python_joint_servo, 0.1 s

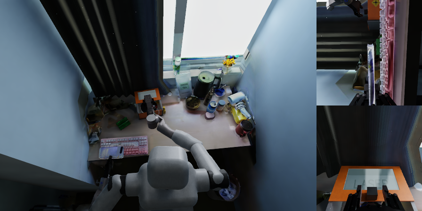R joints 49 -5 -64 -59 52 14 -49, 647 95 143, 93 12 -34, 13 -99 0, 44. L joints 64 40 -5 -95 60 -5 61, 224 372 67, 98 -19 5, 5 -1 -100, 11. Camera -105 27 1335, 50 -1 -87, -5 -100 -2
right.servo_j([0.854, -0.089, -1.124, -1.025, 0.915, 0.248, -0.858])
right.gripper.move(0.044)
left.servo_j([1.118, 0.697, -0.084, -1.662, 1.042, -0.090, 1.062])
left.gripper.move(0.011)

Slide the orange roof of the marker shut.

right.servo_j([0.852, -0.106, -1.137, -0.956, 0.906, 0.203, -0.825])
left.servo_j([1.254, 0.708, -0.184, -1.862, 0.961, -0.021, 0.890])
left.gripper.move(0.000)
